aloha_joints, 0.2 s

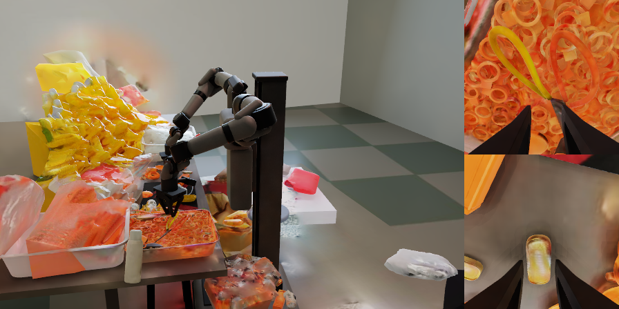R joints -91 74 -109 -124 3 24 -49, 321 -233 20, 1 1 -100, 97 22 1, 28. L joints -89 93 -91 -104 -19 -44 -59, 320 376 112, 1 1 -100, -67 74 -1, 27. Torso joints 443. Base. Camera 280 1784 833, -12 -93 -34, -99 12 0
[-1.559, 1.625, -1.592, -1.810, -0.338, -0.767, -1.034, 0.30, -1.593, 1.299, -1.910, -2.168, 0.055, 0.422, -0.854, 0.31, 0.443, 0.000, 0.000, 0.000]

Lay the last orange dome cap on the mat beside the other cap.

[-1.503, 1.528, -1.512, -1.667, -0.405, -0.916, -0.970, 0.46, -1.592, 1.295, -1.910, -2.167, 0.055, 0.422, -0.854, 0.38, 0.443, 0.000, 0.000, 0.000]
